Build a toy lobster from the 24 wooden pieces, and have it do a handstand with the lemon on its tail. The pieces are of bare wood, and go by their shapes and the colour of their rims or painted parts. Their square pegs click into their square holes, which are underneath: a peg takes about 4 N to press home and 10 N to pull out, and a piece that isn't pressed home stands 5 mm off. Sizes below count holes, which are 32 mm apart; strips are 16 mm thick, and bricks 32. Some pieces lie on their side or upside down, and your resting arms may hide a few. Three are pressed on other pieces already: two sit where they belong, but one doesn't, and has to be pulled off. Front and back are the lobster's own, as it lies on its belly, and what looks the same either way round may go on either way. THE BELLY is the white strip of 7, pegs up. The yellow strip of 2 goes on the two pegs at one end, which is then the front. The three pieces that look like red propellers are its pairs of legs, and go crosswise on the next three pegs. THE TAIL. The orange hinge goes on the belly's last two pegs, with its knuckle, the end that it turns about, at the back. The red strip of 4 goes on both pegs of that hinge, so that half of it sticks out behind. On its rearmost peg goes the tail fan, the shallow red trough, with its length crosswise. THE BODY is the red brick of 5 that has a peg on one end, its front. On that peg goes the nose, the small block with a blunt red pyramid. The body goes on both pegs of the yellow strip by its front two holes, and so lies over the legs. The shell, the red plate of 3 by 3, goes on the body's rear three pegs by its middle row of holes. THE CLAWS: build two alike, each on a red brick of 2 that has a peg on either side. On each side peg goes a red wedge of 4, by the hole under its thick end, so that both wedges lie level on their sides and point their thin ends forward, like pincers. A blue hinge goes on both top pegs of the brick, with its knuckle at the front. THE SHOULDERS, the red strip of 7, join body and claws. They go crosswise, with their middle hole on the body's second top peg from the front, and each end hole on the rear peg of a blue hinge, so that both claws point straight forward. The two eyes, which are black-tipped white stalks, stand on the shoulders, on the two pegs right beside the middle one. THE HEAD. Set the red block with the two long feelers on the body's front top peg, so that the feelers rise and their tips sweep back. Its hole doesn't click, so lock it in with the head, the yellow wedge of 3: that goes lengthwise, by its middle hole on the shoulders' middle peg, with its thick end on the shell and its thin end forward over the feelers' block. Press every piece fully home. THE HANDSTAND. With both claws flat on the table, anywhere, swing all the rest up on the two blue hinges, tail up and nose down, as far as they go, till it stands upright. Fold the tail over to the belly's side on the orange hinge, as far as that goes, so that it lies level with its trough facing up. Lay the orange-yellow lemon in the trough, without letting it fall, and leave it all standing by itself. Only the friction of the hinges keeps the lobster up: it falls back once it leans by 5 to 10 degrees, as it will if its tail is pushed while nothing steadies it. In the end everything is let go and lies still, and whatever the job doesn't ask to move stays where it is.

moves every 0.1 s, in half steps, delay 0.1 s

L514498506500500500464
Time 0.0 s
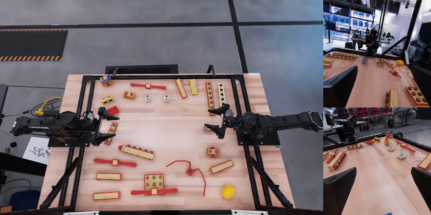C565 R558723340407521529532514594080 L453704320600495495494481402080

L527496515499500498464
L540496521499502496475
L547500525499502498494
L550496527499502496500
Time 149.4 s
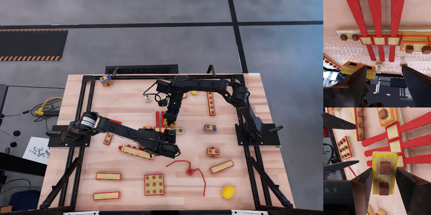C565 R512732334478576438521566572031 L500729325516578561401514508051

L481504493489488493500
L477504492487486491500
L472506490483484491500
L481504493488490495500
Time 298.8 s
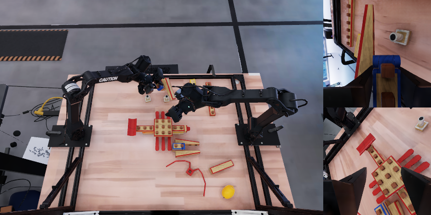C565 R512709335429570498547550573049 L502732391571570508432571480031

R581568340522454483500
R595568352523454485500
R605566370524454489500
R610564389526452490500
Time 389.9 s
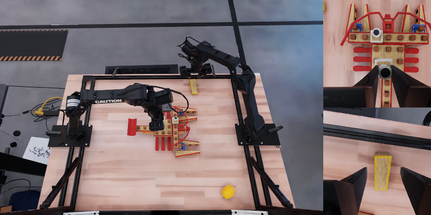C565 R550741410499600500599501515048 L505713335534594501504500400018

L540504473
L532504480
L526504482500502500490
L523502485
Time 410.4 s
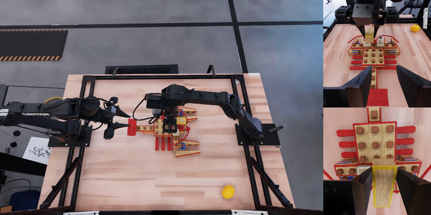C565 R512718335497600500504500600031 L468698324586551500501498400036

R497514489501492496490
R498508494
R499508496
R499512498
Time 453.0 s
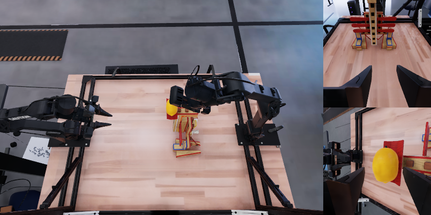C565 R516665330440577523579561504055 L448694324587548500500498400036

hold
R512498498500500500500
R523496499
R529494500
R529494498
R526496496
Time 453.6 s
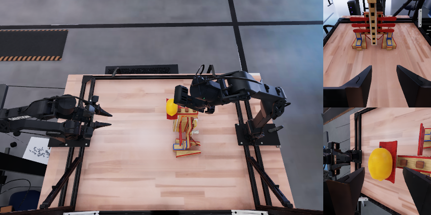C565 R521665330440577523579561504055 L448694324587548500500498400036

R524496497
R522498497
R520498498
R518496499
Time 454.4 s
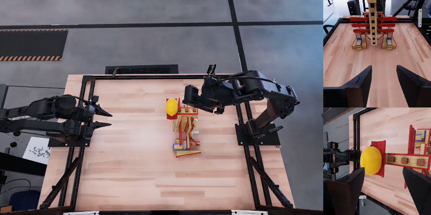C565 R528663329440577523579561504055 L448694324587548500500498400036

R511498501
R510498499
R510498499
R510498499
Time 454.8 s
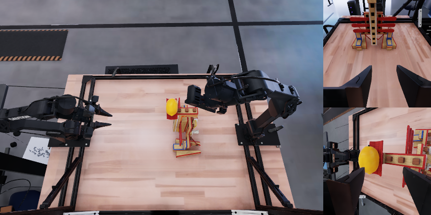C565 R530663329440577523579561504055 L448694324587548500500498400036

R510498499
R510498499
R510498499
R508498500
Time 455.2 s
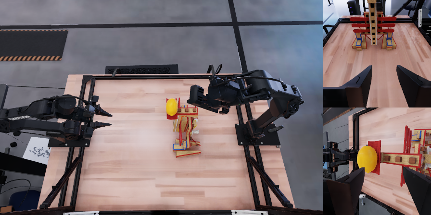C565 R532662329440577523579561504055 L448694324587548500500498400036

R510500499
R510500499
R506500500
hold
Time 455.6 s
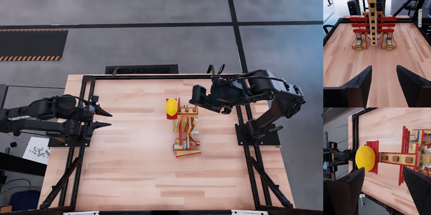C565 R534662329440577523579561504055 L448694324587548500500498400036

hold
hold
hold
hold
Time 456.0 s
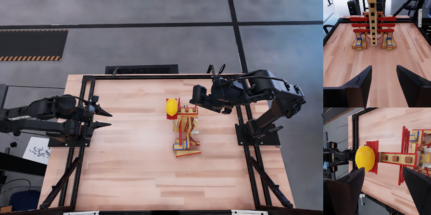C565 R534662329440577523579561504055 L448694324587548500500498400036

hold
hold
hold
hold
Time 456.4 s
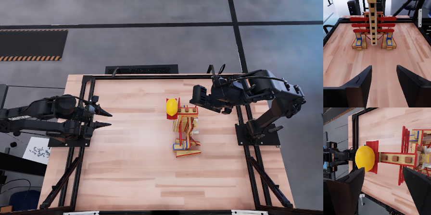C565 R534662329440577523579561504055 L448694324587548500500498400036

hold
hold
hold
hold
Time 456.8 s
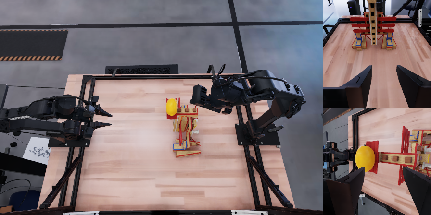C565 R534662329440577523579561504055 L448694324587548500500498400036

done
